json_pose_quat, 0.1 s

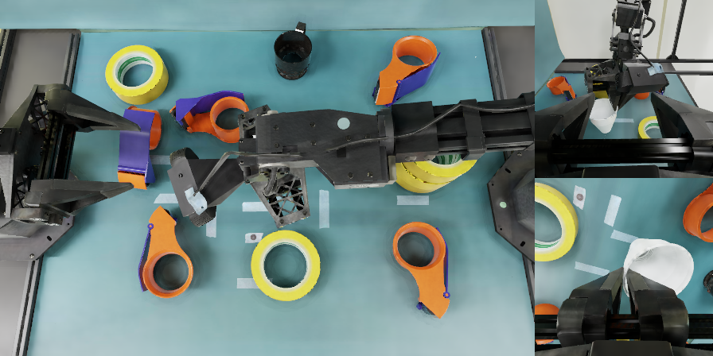R 19 8 153, 13 3 -99, 93 36 13, 1. L 0 175 300, 1 -100 -6, -100 -1 2, 62. Camera -135 -4 679, 28 4 -96, 1 -100 -4
{"right": {"position": [0.019, 0.008, 0.153], "rotation": [0.044, 0.565, 0.822, 0.048], "gripper": 0.001}, "left": {"position": [0.000, 0.175, 0.300], "rotation": [0.489, 0.520, -0.508, 0.482], "gripper": 0.062}}

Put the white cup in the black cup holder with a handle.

{"right": {"position": [0.057, 0.011, 0.175], "rotation": [0.031, 0.566, 0.821, 0.065], "gripper": 0.000}}
